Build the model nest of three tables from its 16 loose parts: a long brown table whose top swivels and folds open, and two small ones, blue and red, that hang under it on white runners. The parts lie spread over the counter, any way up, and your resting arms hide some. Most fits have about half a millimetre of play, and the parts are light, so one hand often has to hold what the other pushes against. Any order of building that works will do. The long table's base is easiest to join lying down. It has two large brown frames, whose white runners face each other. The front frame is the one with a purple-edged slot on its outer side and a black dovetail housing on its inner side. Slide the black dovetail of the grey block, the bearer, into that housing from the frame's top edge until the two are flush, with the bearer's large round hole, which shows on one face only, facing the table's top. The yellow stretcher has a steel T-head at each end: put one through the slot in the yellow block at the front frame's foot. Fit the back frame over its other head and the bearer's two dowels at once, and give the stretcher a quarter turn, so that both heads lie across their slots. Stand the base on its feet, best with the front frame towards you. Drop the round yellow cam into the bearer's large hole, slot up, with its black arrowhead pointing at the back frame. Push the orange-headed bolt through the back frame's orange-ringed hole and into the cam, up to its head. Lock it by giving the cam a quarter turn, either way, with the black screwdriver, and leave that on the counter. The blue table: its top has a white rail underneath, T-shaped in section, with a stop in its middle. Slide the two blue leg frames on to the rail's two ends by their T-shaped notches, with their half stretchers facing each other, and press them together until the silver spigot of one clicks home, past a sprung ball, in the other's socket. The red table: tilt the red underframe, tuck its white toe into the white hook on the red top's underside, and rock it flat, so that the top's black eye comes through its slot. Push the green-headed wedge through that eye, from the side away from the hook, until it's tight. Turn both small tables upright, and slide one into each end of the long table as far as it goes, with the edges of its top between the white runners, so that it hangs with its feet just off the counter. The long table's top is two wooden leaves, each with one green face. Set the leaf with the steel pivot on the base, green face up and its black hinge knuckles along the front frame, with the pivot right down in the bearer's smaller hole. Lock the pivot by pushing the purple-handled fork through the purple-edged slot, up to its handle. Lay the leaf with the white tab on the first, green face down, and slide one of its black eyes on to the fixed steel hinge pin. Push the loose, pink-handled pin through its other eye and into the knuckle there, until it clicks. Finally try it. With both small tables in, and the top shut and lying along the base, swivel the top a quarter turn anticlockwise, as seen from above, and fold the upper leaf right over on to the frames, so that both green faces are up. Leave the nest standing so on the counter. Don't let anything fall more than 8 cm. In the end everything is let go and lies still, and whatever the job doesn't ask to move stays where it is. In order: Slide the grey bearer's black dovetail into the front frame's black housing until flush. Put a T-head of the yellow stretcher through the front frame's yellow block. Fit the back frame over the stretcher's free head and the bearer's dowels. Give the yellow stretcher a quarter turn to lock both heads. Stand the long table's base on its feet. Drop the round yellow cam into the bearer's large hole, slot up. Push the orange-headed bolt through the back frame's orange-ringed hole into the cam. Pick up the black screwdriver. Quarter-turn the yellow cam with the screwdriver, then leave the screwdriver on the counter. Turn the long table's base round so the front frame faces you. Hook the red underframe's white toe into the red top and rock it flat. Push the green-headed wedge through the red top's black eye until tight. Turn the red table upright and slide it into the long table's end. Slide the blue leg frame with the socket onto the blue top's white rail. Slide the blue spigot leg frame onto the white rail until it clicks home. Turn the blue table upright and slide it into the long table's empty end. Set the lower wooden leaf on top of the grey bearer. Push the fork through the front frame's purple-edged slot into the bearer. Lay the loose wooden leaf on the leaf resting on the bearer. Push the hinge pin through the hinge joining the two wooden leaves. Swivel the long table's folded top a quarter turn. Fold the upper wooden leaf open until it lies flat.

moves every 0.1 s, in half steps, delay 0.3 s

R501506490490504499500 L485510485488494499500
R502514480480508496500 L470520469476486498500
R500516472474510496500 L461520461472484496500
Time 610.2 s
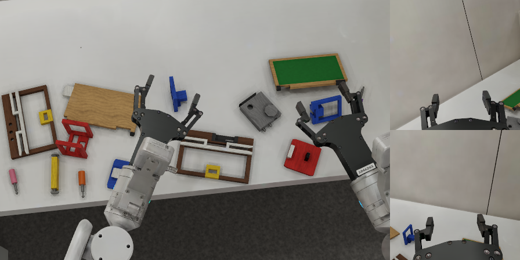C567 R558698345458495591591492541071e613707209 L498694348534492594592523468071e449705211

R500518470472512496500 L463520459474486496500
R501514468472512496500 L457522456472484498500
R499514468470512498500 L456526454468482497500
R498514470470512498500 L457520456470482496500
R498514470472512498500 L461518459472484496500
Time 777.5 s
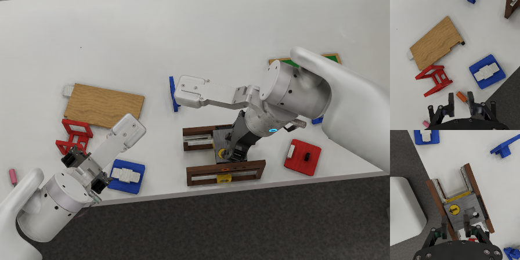C567 R522730335470595505525503597026e597643278 L460738333503584554569537438022e419666231

L496510504494532520500
L498510504492532519500
L498508502493532517500
L498506502493532517500
L496508502493532517500
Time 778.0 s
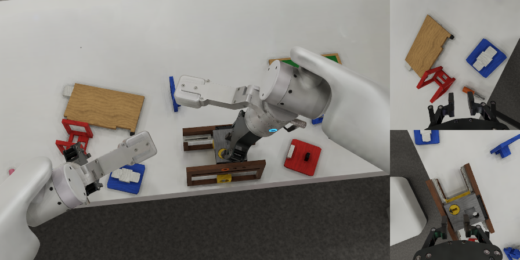C567 R522730335470595505525503597026e597643278 L457741333502588548541543420022e419659236

L498508504493534515500
L496510502493534515500
L494510502493532515500
L496510502493532515500
L496508504493534515500
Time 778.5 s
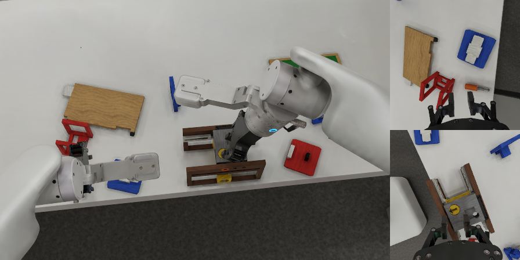C567 R522730335470595505525503597026e597643278 L456743333502591541508541409022e421654241

L496508502493534515500
L496510502493534513500
L496510502493534513500
L494510502493534513500
L496510502493534511500
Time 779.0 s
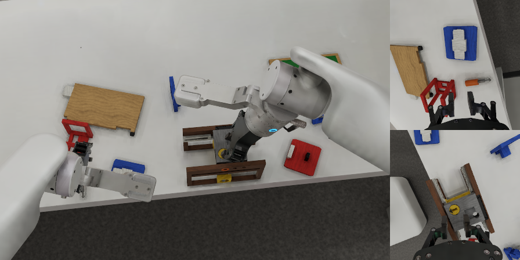C567 R522730335470595505525503597026e597643278 L455746333502594535475534409022e424651246

L496510502493534511500
L496510502491534511500
L496508502491536511500
L496508504493536511500
L496510504493534509500
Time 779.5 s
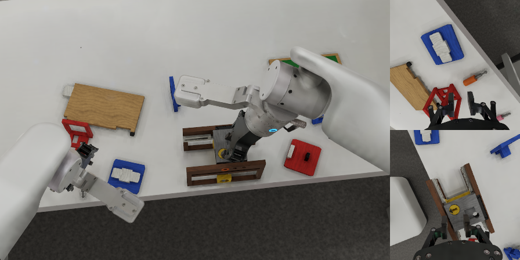C567 R522730335470595505525503597026e597643278 L453748333502596528444524421022e428650250

L496510502493534509500
L496510502493536509500
L498510502493536509500
L496510504491534507500
L496510504491536507500
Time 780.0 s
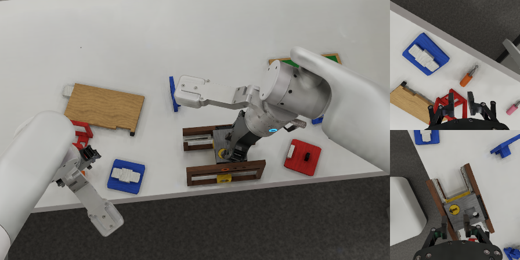C567 R522730335470595505525503597026e597643278 L452751333501598520419513442022e433649254

L496510502493536507500
L498512500492536505500
L496514500492534505500
L496514500492534505500
L498510498494520503500
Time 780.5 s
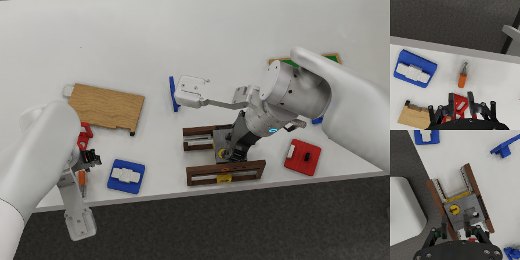C567 R522730335470595505525503597026e597643278 L450753334500599513404504472022e440650258

L502504498
L502504498
L502504498
hold
L502504498
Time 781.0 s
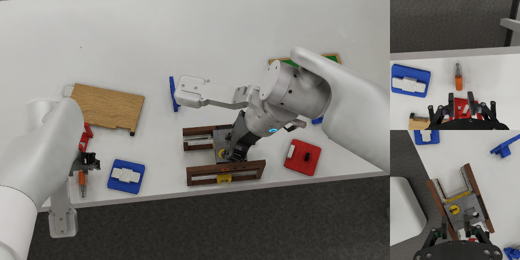C567 R522729335470595505525503597026e597643278 L449754334500600509401501489022e445652261

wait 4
L500514502
L500524502
L502526500
L500520500
L500518500
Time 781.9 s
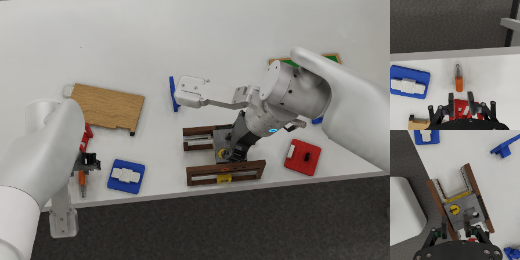C567 R522729335470595505525503597026e597643278 L449756334500600509401501490022e446653261

L498516502
L500516502500498500500
L500514500
L500512500
L500510502
